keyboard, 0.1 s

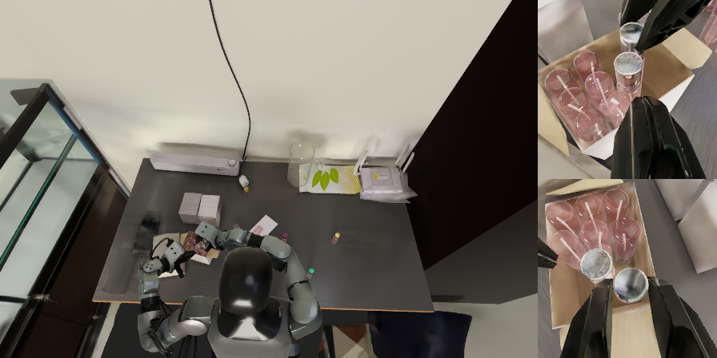R -213 1005 403, -59 75 30, 45 -1 90, 22. L -265 1012 358, 66 52 54, 62 2 -79, 0. Camera 1103, 1 83 56, 100 -1 0

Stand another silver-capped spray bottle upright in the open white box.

R> x8
